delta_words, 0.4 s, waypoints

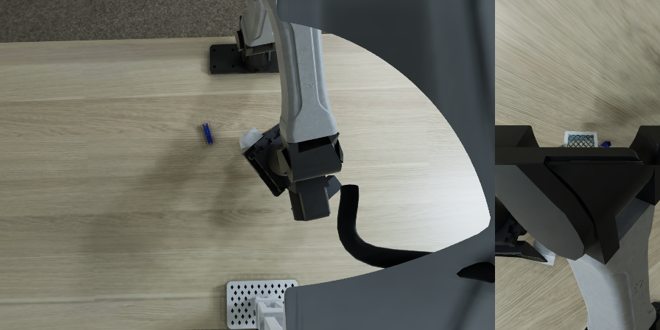R 9 723 260, -24 94 25, -75 -2 -66, 36. Camera 769, -1 96 29, 100 1 0

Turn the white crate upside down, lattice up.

R left 1 up 8 away 4 tipnear 15 ccw 1 tipright 15 close 36
